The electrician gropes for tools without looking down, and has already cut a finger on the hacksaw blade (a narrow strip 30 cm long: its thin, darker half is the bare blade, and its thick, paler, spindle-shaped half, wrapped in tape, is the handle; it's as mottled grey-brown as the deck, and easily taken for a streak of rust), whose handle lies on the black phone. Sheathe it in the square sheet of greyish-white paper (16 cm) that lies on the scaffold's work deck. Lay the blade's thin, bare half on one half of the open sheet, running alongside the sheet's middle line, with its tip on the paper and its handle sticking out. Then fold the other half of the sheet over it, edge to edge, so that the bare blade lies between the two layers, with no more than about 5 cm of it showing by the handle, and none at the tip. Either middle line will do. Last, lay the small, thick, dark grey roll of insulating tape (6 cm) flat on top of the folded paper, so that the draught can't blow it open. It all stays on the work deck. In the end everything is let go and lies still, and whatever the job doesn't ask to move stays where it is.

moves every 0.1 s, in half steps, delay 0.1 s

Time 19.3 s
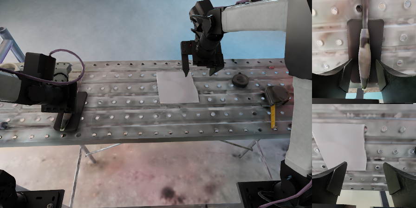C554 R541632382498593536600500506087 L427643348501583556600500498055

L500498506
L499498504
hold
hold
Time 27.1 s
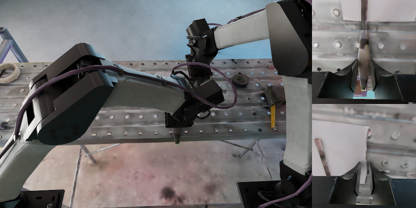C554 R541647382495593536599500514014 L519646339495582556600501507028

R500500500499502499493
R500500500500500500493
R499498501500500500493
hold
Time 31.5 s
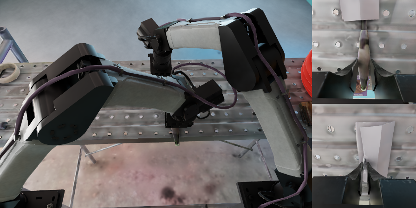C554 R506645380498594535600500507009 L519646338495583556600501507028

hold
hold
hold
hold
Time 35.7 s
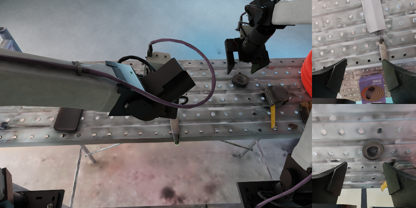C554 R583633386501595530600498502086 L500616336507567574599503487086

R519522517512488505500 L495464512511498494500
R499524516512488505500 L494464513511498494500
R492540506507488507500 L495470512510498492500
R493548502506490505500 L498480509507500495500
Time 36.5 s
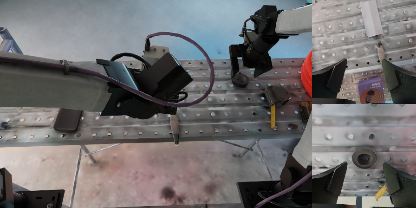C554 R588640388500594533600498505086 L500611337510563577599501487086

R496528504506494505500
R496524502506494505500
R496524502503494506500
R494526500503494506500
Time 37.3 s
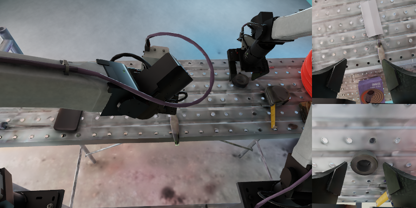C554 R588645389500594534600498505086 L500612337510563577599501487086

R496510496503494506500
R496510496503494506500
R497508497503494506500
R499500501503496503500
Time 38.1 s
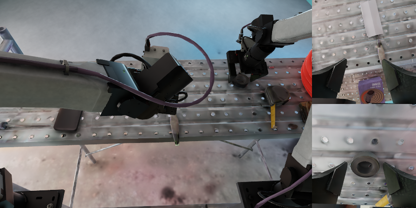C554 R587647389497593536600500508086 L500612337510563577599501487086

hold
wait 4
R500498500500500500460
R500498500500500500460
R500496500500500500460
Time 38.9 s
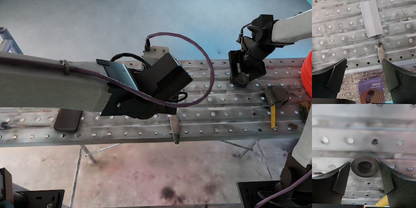C554 R587647389497593536600500508065 L500612337510563577599501487086

R500498500500500500460
R500498500500500500460
R500498500500500500460
R499482499
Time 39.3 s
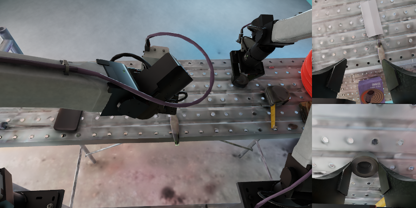C554 R587647389497593536600500508060 L500612337510563577599501487086

R499466499
R496442499
R493416502
R478396507
R460384512508500500490
R435408506507502501490
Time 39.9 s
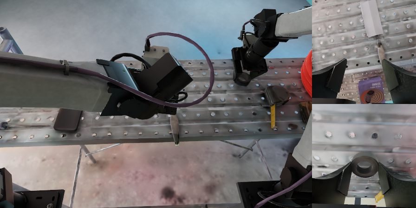C554 R587640387497594533600500508060 L500612337510563577599501487086

R411440497
R402464492
R435472495501506499490
R439470499504508498490
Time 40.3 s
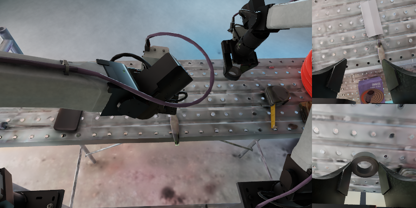C554 R573634386494594533599502511060 L500612337510563577599501487086

R436470502506510497490
R422470503507510495490
R434470505506506497490
R432470506507506498490
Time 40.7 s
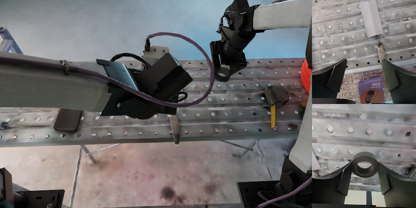C554 R562634385495594533599502511060 L500612337510563577599501487086

R432474506507510498490
R422478503506510497490
R434482502503508497490
R432490501503508497490
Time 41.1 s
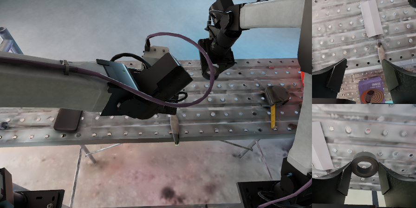C554 R551631384494593535599502511060 L500612337510563577599501487086

R432500498500510494490
R423508495497510494490
R437508495497508494490
R436506493498508496490
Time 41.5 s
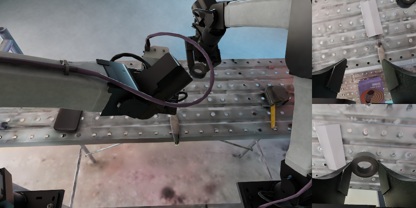C554 R539630384494593536599502511060 L500612337510563577599501486086

R436506493500508494490
R423506495500508494490
R437508495500508494490
R436512491497508494490
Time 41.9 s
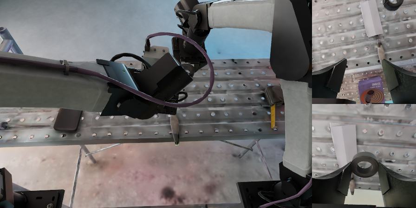C554 R528629383493593536599503511060 L500612337510563577599501486086

R436516491498510493490
R429518495498508493490
R441536490498508493490
R461548489498506493490
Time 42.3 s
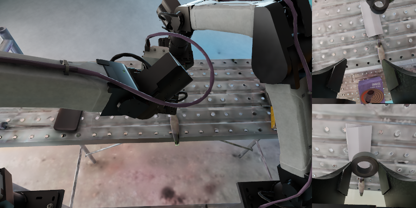C554 R516631383493593536599503511060 L500612337510563577599501486086

R483554492498508493490
R493542502501508493490
R495538506504508496490
R493536507504506496490
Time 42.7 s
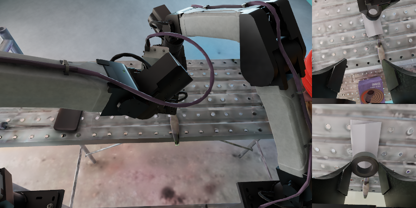C554 R513636381495594534600502510060 L500612337510563577599501486086

R492540506504506496490
R493544502501504496490
R494544500501504496490
R496542499501504496490
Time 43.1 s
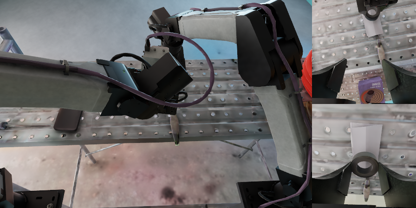C554 R513638382495594535600502509060 L500612337510563577599501486086

R496542499501504496490
R496542499501504496490
R497536497501504496490
R497530497501504496490
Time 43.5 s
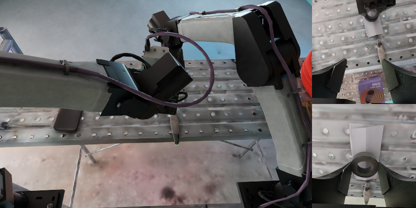C554 R513641382495594535600502509060 L500612337510563577599501486086

R497526497501504496490
R496524499501504496490
R497524497501502496490
R497524497501502496490
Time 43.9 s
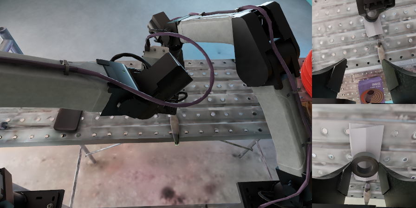C554 R512642382495594535600502508060 L500612337510563577599501486086

R498522496
R498514496
R499506499
hold
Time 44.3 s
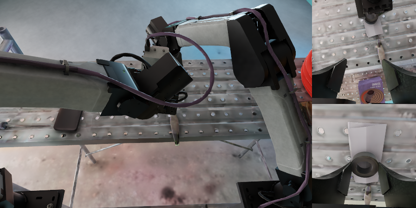C554 R512644381497594535600501508060 L500612337510563577599501486086

hold
hold
hold
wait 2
R500500500500500500528
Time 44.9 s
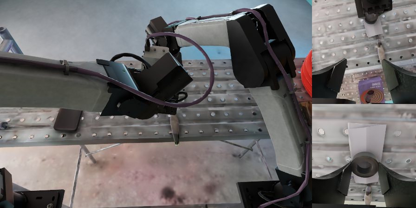C554 R512644381497593536600500508060 L500612337510563577599501486086

R500500500500500500528
R500500500500500500525
hold
hold
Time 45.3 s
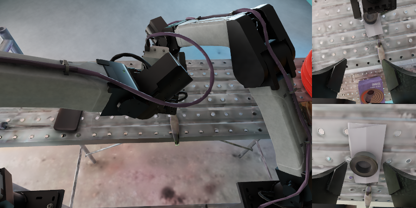C554 R512644381497593536600500508086 L500612337510563577599501486086

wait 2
R500486500
R500472500
R500450500
R500428500
R500402497
R502384491
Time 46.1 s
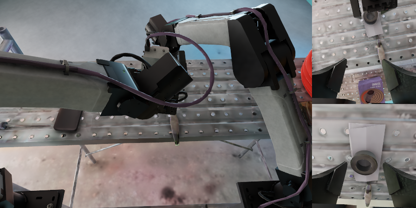C554 R512642382497594535600500508086 L500612337510563577599501486086

R507370477
R508352464
R505358467507500504500
R504374471507500504500
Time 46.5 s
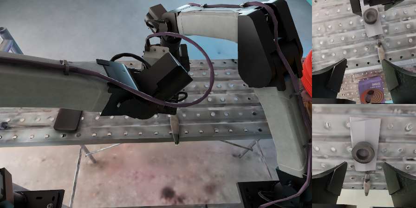C554 R513632379498594534600499508086 L500612337510563577599501486086

R506410481
R508434488
R507444493
R504444496504502504500
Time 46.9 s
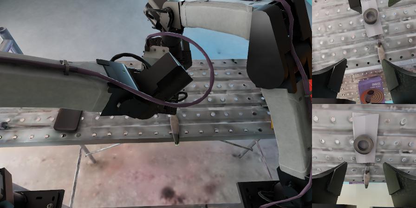C554 R513625376499594534600499508086 L500612337510563577599501486086

R501444499506502505500
R500444500506502505500
R499446501506500505500
R497456503506500505500
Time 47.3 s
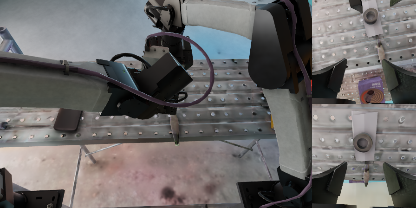C554 R513622376499594534600499507086 L500612337510563577599501486086

R500478500
hold
R503512497
R501514499
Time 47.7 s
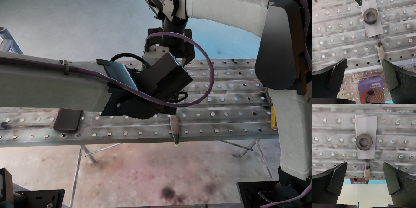C554 R513617376496593537600501507086 L500612337510563577599501486086

R501512499
R501512499
R501512499
R501512499
R503512497
R503512497
R503512497
R503512497
R503512497
R501510499
R500508500
R500506500
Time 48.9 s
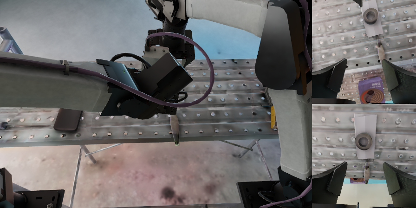C554 R513617376497593536600500507086 L500612337510563577599501486086

R500506500
R500506500
R500506500
R499506499
R499506499
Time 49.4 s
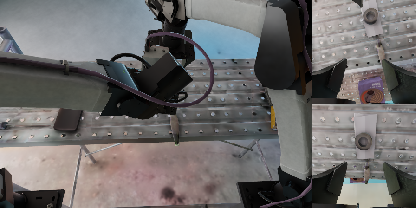C554 R513618375497593536600500507086 L500612337510563577599501486086

done
